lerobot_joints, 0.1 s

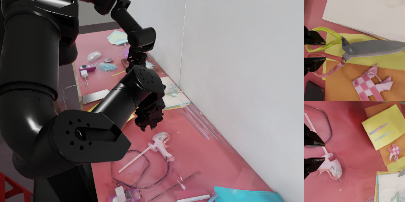R joints 21 -63 25 -139 10 47 52, 233 -210 150, 4 34 -94, 100 -8 1, 23. L joints -63 34 -106 -95 66 81 2, 305 243 62, -13 27 -95, -94 -35 3, 25. Camera 55 -726 709, 28 73 -62, 93 -37 -1
{"right_j1.pos": 20.8, "right_j2.pos": -62.7, "right_j3.pos": 24.7, "right_j4.pos": -138.5, "right_j5.pos": 10.5, "right_j6.pos": 47.3, "right_j7.pos": 52.3, "right_grip.pos": 22, "left_j1.pos": -62.9, "left_j2.pos": 34.4, "left_j3.pos": -105.9, "left_j4.pos": -94.6, "left_j5.pos": 66.4, "left_j6.pos": 80.8, "left_j7.pos": 1.9, "left_grip.pos": 23}

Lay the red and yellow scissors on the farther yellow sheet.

{"right_j1.pos": 20.8, "right_j2.pos": -62.7, "right_j3.pos": 24.7, "right_j4.pos": -138.5, "right_j5.pos": 10.5, "right_j6.pos": 47.3, "right_j7.pos": 52.3, "right_grip.pos": 21, "left_j1.pos": -62.6, "left_j2.pos": 34.7, "left_j3.pos": -110.9, "left_j4.pos": -94.5, "left_j5.pos": 62.2, "left_j6.pos": 76.4, "left_j7.pos": -0.4, "left_grip.pos": 0}
